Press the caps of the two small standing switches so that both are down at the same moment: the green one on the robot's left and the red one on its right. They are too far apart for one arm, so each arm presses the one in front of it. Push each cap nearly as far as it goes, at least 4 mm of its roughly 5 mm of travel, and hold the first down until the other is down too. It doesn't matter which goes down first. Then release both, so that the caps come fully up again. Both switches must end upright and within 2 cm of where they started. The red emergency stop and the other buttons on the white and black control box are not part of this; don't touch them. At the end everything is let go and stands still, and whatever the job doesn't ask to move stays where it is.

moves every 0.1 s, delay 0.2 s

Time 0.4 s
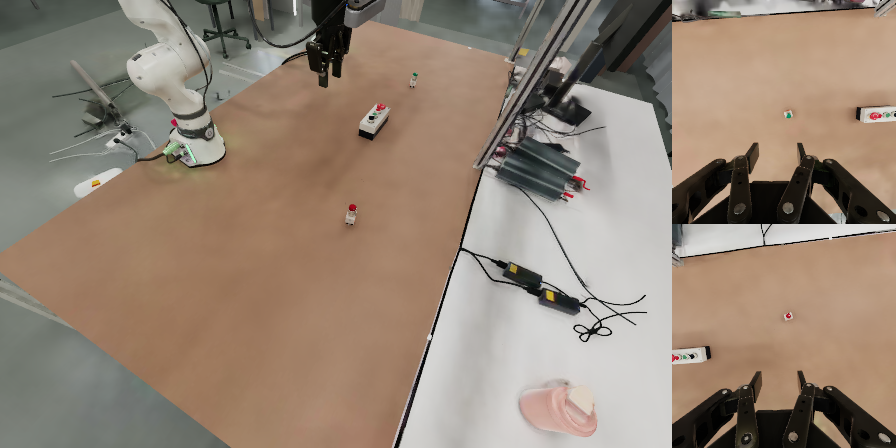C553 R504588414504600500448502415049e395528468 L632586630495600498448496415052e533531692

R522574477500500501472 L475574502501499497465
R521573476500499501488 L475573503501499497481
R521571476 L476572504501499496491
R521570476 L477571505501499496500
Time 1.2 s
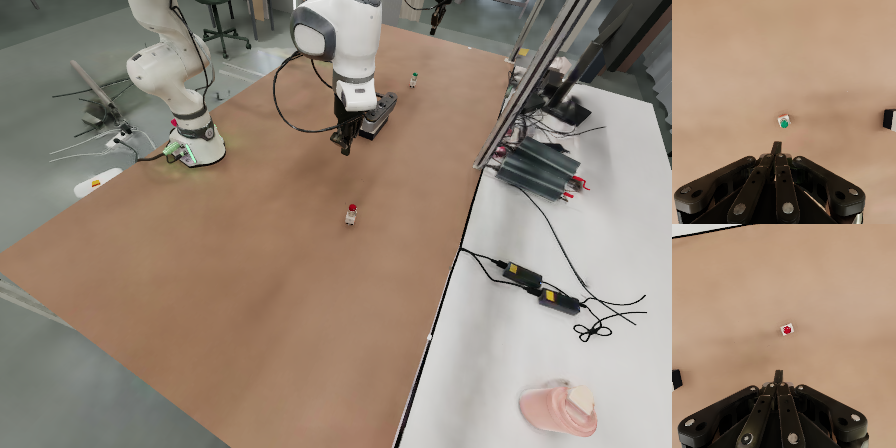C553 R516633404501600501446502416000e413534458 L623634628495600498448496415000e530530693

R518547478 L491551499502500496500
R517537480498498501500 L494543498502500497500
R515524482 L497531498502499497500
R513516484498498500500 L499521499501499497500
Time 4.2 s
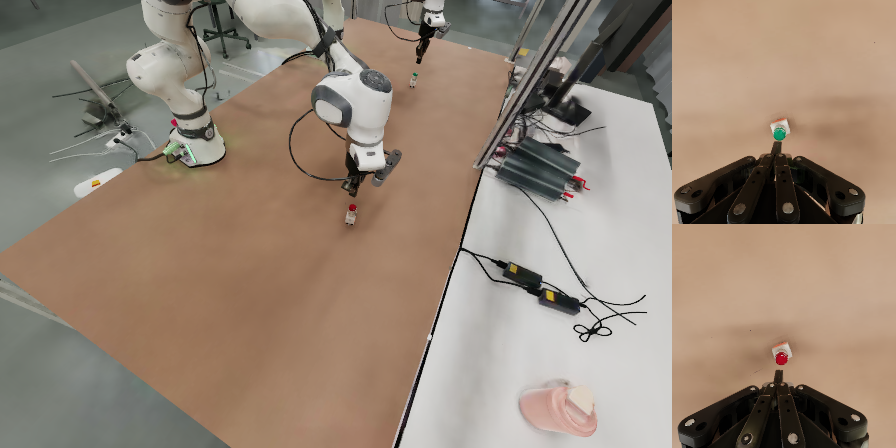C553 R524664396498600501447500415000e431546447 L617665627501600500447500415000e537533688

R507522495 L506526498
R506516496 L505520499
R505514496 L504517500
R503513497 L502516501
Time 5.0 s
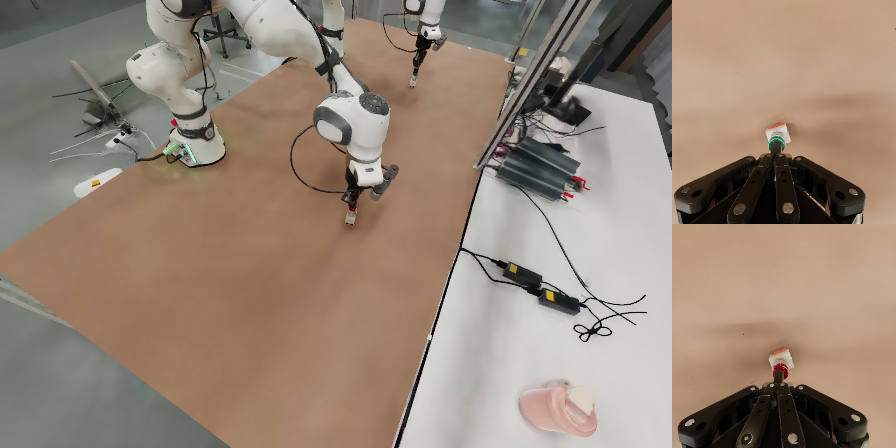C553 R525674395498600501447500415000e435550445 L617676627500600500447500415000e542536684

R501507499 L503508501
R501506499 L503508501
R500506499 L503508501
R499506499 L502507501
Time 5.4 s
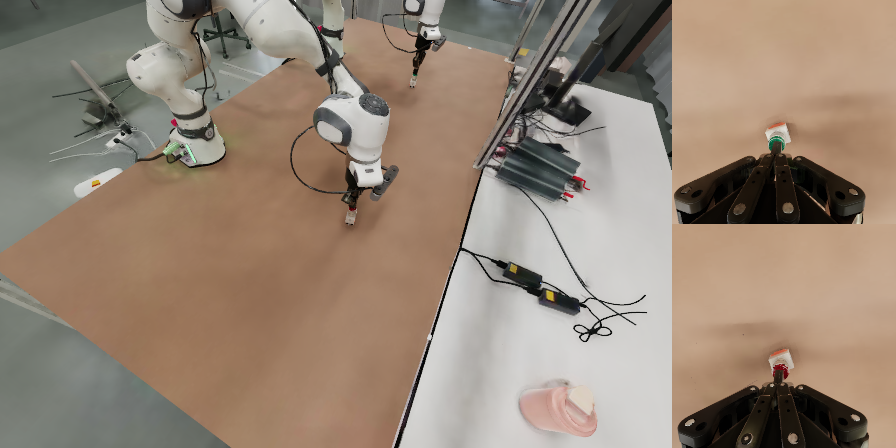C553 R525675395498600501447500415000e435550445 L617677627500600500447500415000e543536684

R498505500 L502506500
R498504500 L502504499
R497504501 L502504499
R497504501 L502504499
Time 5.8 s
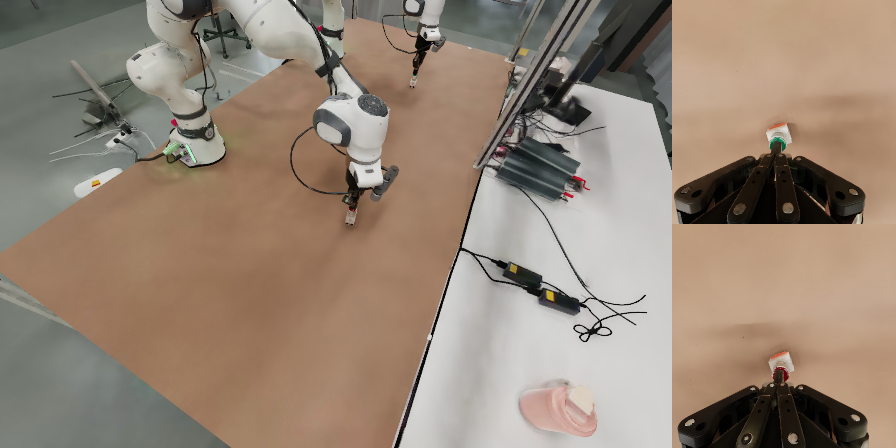C553 R526675395500600500447500415000e435550445 L617678628500600500448500415000e543537684

R497504501 L502504499
R497504501 L501504499
R497504501 L501504499
R497504501 L501504499
R497504501 L501504499
R497504501 L501504499
R497504501 L501504499
R497496501 L501496499
R497488501 L501488499
R497471501 L501471499
R497454501 L501454499
R496437501500500500540 L500437500500500501540
R495426502500500501540 L498423500500500500540
R495432502501500501540 L494427501499500500540
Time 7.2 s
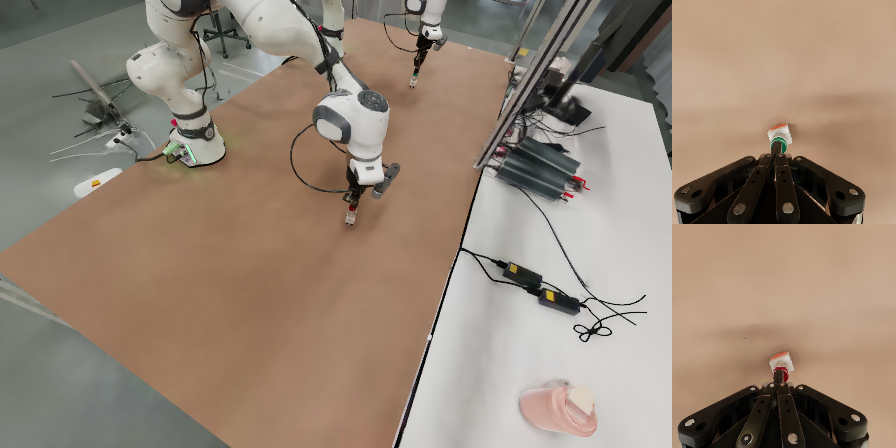C553 R526671394501600500447500415001e434549446 L618675627500600501448500415000e542536684

R495443503501500501540 L491436501499500500540
R495464503501500501540 L489456501499500501540
R496480503501500501540 L488473500499500501540
R496489502501500502534 L489483498498501502537
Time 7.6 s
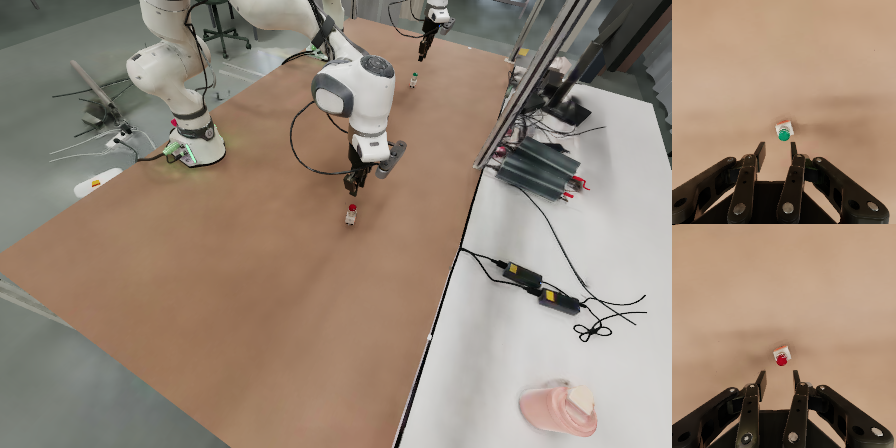C553 R526654394501600499448500415047e428543449 L620658628501600501448502414045e536532689

R496492502501500502521 L489487498498501502524
R496492502501500502508 L489488498498501502511
R496492502 L489488498
R497492502 L490487497
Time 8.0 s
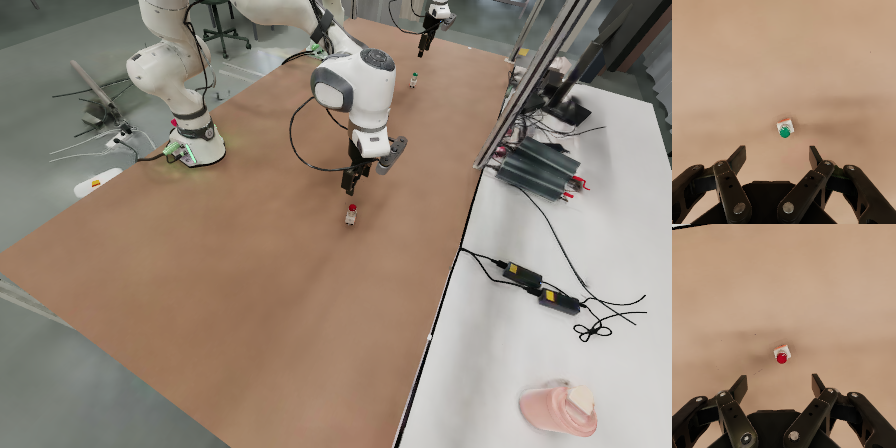C553 R526652394501600499448500415088e427543449 L620656628501600502448502414088e534531690

R499492501 L491488498
R499494500 L494491499
R500496500 L496496501
L497501502
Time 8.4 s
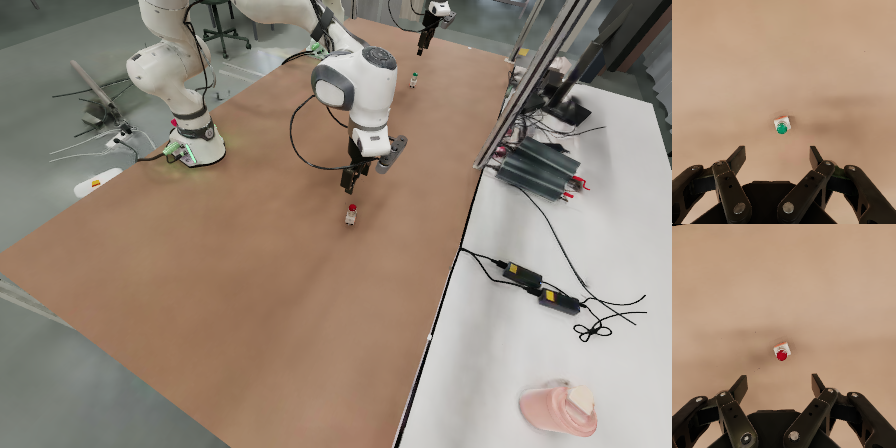C553 R525651395500600500448500415088e427542449 L618653627500600500448500414088e532531690

L498504502
L500504501
L502503500
L503501499
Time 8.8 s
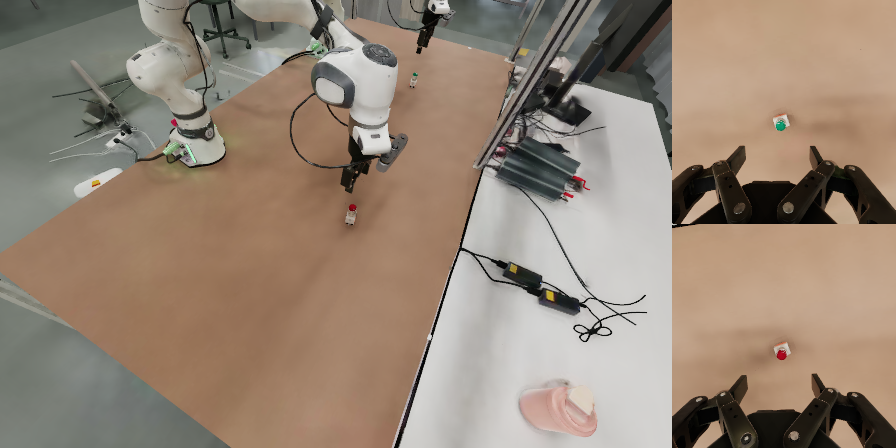C553 R525650395500600500448500415088e427542450 L617652628499600500448500415088e531530691

L503501499
L503501499
L503501499
L502501499
L502501500
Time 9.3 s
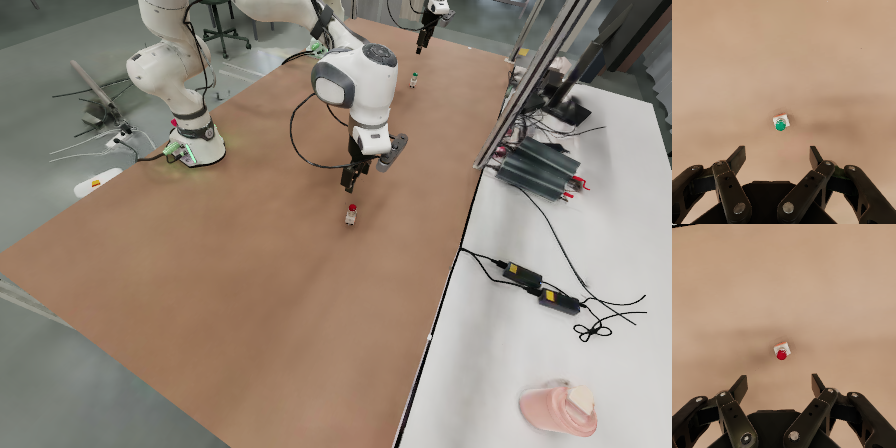C553 R525650395500600500448500415088e427542450 L617652628499600500448500415088e531530691

hold
hold
hold
hold
hold
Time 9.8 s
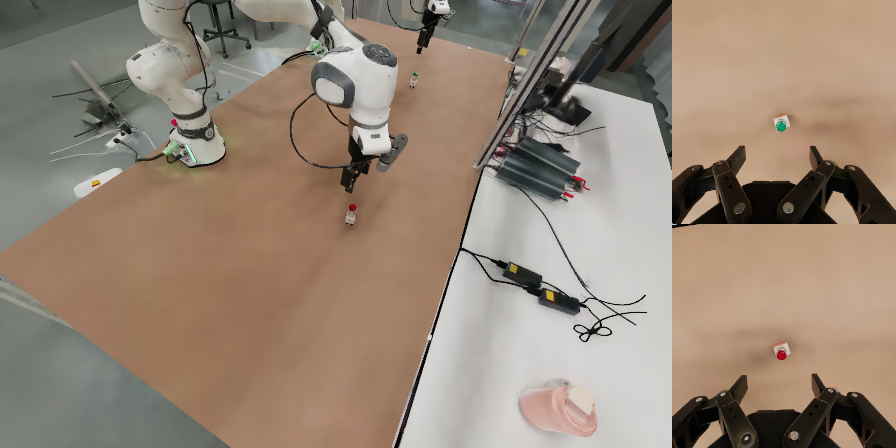C553 R525650395500600500448500415088e427542450 L617652628500600500448500415088e531530691

hold
hold
hold
hold
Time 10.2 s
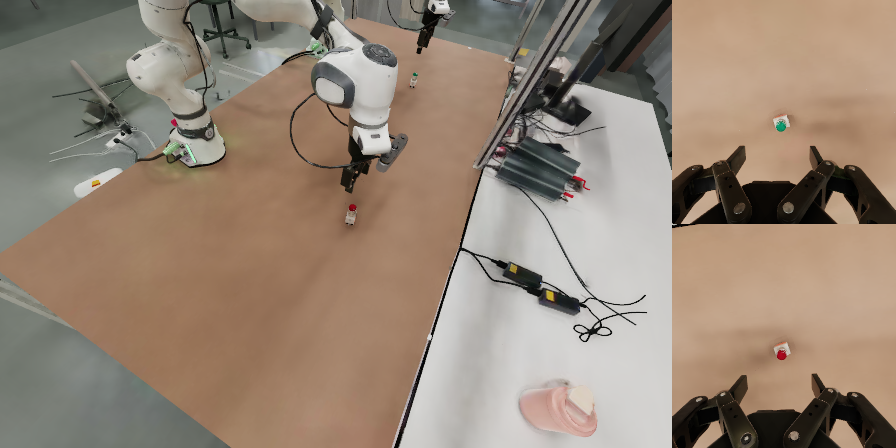C553 R525650395500600500448500415088e427542450 L617652628500600500448500415088e531530691

hold
hold
hold
hold
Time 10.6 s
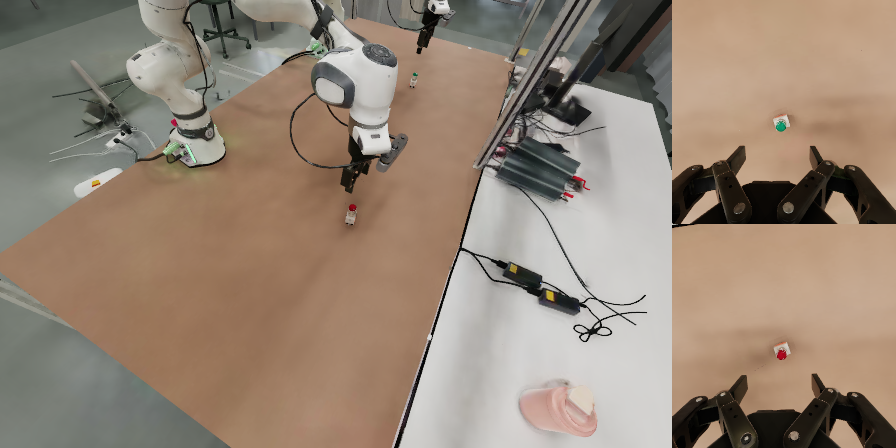C553 R525650395500600500448500415088e427542450 L617652628500600500448500415088e531530691

hold
hold
hold
hold
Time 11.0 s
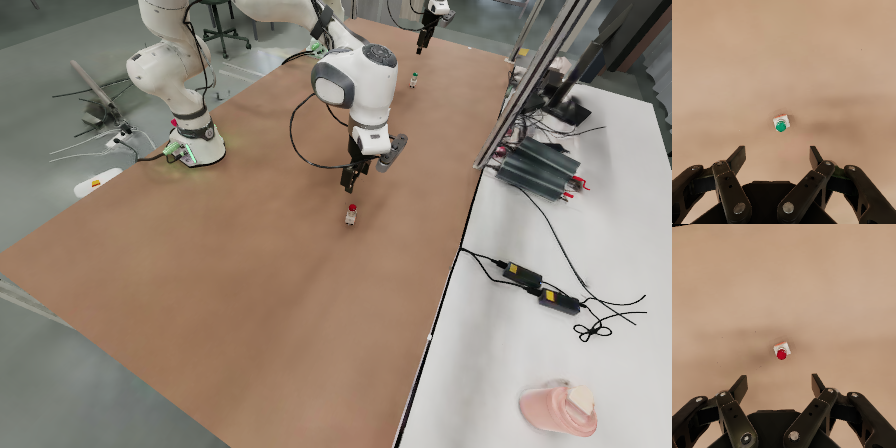C553 R525650395500600500448500415088e427542450 L617653628500600500448500415088e531530691

done
